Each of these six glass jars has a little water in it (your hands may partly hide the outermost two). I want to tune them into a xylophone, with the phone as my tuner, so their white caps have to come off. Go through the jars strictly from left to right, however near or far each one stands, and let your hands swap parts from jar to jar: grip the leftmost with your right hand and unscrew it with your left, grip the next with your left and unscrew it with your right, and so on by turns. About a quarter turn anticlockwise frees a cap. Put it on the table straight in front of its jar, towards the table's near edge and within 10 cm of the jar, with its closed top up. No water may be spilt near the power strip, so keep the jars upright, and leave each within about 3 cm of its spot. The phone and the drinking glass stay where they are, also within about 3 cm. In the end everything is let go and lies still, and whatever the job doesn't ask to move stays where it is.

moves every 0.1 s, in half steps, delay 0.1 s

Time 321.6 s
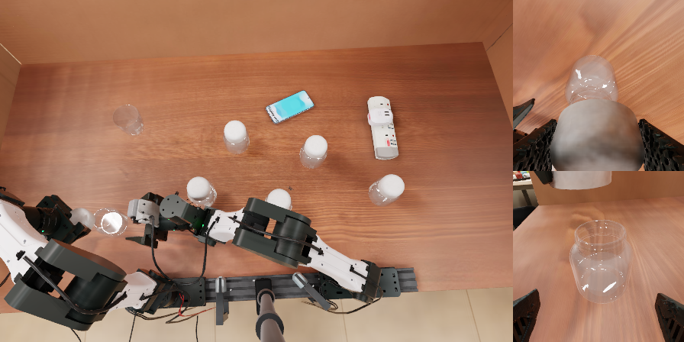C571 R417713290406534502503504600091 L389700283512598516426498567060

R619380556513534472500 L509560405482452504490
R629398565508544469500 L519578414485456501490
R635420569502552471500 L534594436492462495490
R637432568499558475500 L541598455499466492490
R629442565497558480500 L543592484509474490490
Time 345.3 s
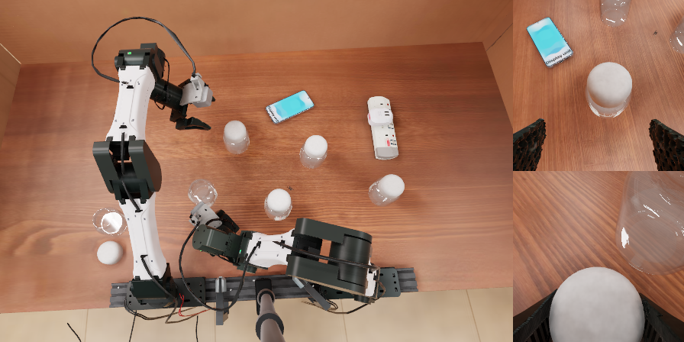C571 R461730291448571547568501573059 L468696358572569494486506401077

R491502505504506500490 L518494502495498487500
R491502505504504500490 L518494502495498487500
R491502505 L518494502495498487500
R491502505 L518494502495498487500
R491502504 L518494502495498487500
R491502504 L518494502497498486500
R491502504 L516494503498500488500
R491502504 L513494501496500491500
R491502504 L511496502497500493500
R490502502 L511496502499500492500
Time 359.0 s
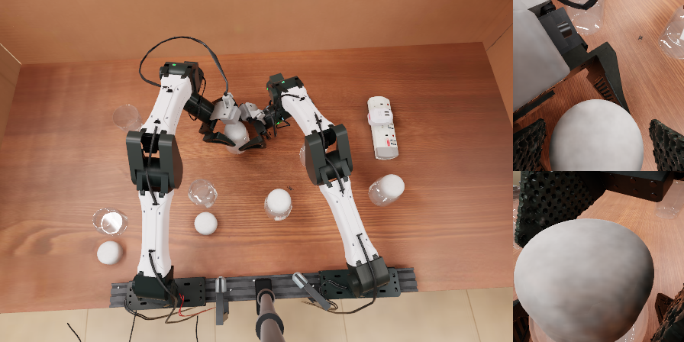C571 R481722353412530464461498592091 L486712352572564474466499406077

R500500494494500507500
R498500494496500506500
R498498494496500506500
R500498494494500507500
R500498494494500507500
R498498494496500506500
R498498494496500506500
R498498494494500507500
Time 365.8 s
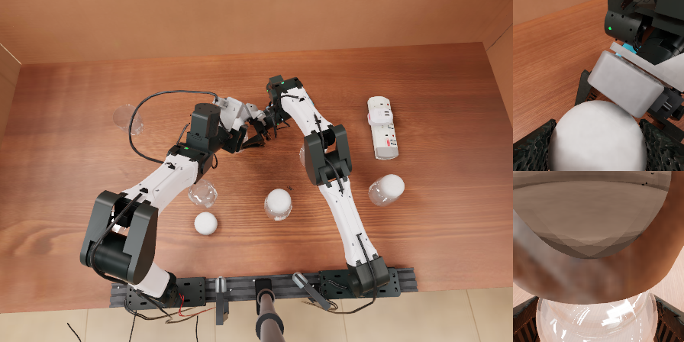C571 R480721352411527463461498592076 L484703355538563568587501450061

L501488502
L500488500
L500488500
L499488503
L499488503
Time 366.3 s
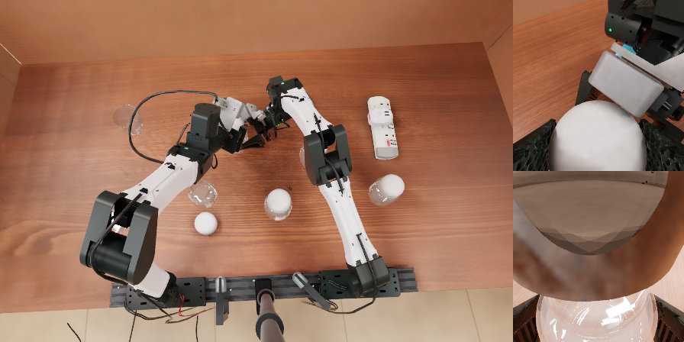C571 R480721352411526463461499592076 L484703355538563567587501450061

L499488503
L490480497
L483472494
L479470489
L476478488502500499490
L475500484
L474522482491498504490
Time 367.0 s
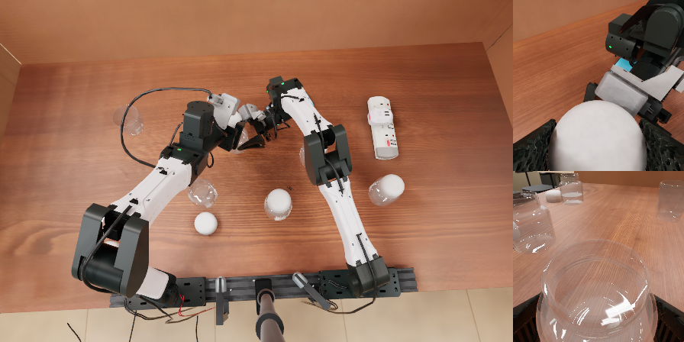C571 R480722352411526463461499592076 L482695354540559570587501450061

L485532489489500504490
L493534494491500505490
L495530498493498505490
L495530498493498505490
L493530498493498505490
L493530498493498505490
L493530498493498505490
L493530498493498505490
L493530498493498505490
L495530498493498505490
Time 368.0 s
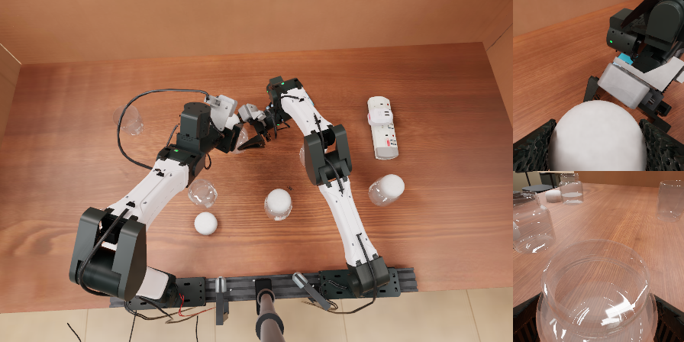C571 R480722352411526463461499592076 L481697353540561569587499450061

L495526498493498505490
L495518498495498504490
L495514498
L495512498
L495514498
L495512498
L495514498
L495512498
L495514498
L495512498
L495512498
L495514498
L495512498
L495512498
L495512498
L495512498
L495512498
L496512500
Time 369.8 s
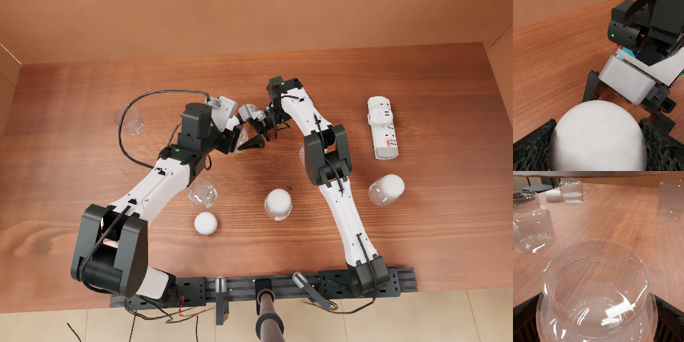C571 R480722352411526463461499592076 L481699353539563568587499451061

L497510499
L497508499
L499504498
L499504498
L500500500
L502496499502502499490
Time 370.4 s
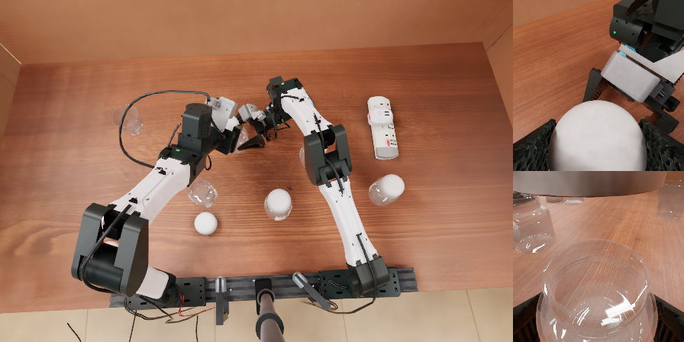C571 R480722352411526463461499592076 L481700353538563567587500451061

L504490500
L504490500
L504490500
L503490501
L503490501
L503490501
L504490500
L504490500
L503490501
L503490501
L503490501
L503490501
L503490501
L504490500
L504490500
L503492501
L503492501
L503492501
L503492501
L503492501
L503492501
L503492501
L503492501
L503492501
L503492501
L501492502
L501492502
R505504502499502498516 L503486503503500497490
R510508505497502499516 L504480505
R524506508494502496512 L506470504503498497490
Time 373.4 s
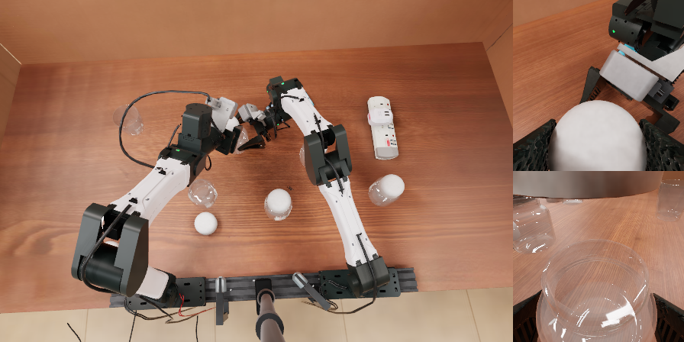C571 R480722352411526463461500592090 L481700352538563567587500451061

R537506514494504496500 L507460506503496497490
R572484520489512487500 L511458494500488494490
R601460518476520475500 L518458485496482489490
R608438498469526456500 L520484463484474485490
R600412482469526441500 L516510447475466484490
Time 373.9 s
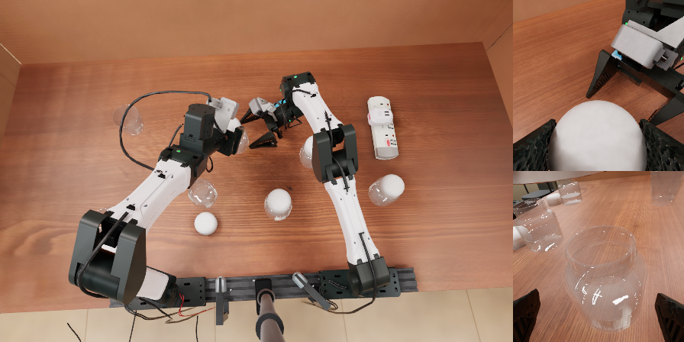C571 R494718354412532466471519594091 L484697348538566565589495454061

R575402448469526428500 L514524441472458483490
R559418424467528418500 L511534438472454483490
R557446408467540416500 L507538444474450482490
R558462404470548419500 L503538450475448484490
R559468401477558427500 L496552456477446489490
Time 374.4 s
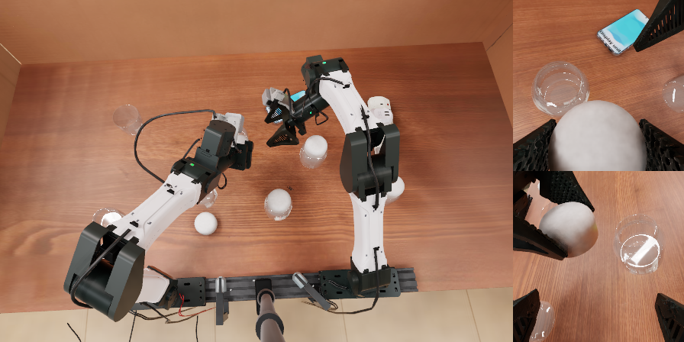C571 R507699341428565476504539592091 L489703336531574560595480476061

R560468403484564435500 L490564461478444493490
R560470403493568447500 L485568471483442496490
R558474404500570455500 L483572478486442497490
R552482406507568467500 L485572482492444501490
R548490407512566474500 L485566484498444505490
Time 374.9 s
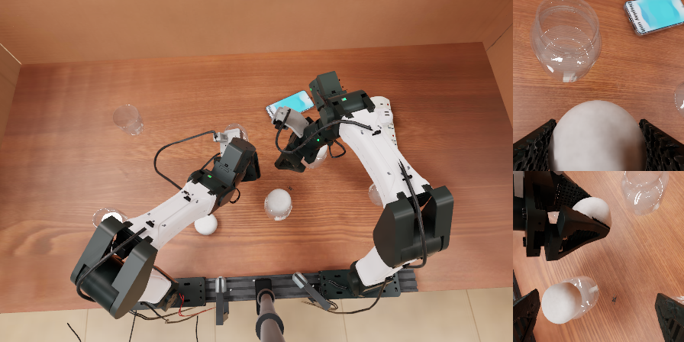C571 R517689322447585503549528583091 L490713330517579559597475506061

R541502405520556484500 L485558499509450514490
R535514406524548491500 L485546516518452521490
R526528411526530495500 L469544526527462537490
R520538418526518496500 L462538536531470548490
R513544433525508497500 L463526537529478544490
